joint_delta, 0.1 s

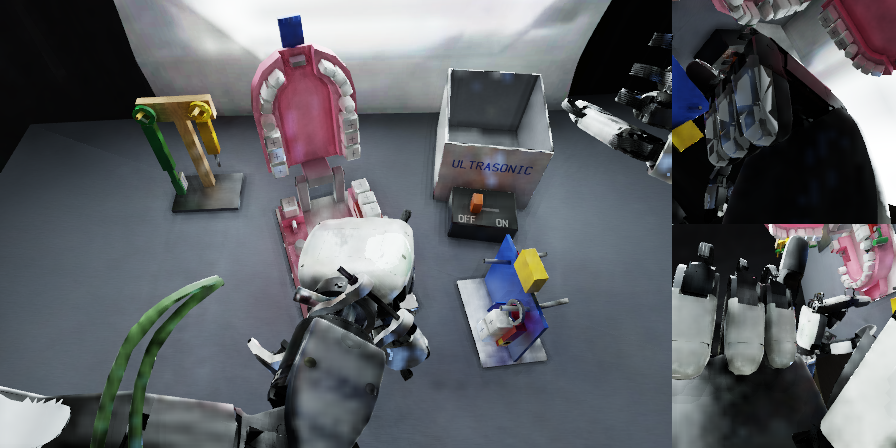R joints -50 -33 50 -27 58 -93, 449 -197 232, 49 27 -83, -26 -87 -43, 64, tips 37 117 71, 39 29 80, 25 72 4, 39 72 -9, 54 69 -26. L joints 36 -81 39 -75 -73 118, 359 -14 82, 5 -77 -64, 99 -3 11, 39, tips 30 -101 70, 31 -39 72, 17 -69 6, 32 -69 -7, 46 -70 -20. Camera 180 42 485, 59 3 -81, -1 -100 -5

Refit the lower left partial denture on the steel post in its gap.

R511505503488491505498i500501500 L485418537455445487497t500500500i500500500
